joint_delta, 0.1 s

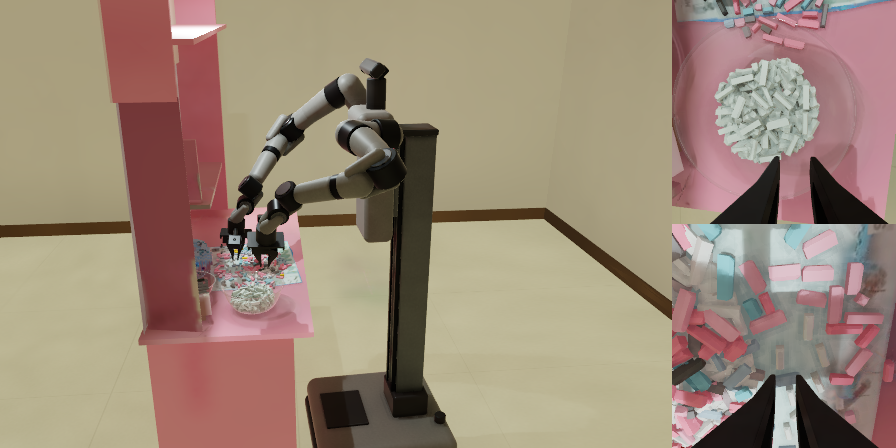R joints -53 24 -82 -82 8 51 -37, 482 -89 49, 8 -2 -100, 100 -6 8, 13. L joints -6 87 -22 -140 6 27 -53, 393 205 150, 6 -34 -94, -100 0 -6, 19. Torso joints 659. Base. Camera 438 1813 850, -15 -93 -34, -99 16 0

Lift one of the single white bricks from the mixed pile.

R508495501509496496500499 L500500500500500500500501 B500500500
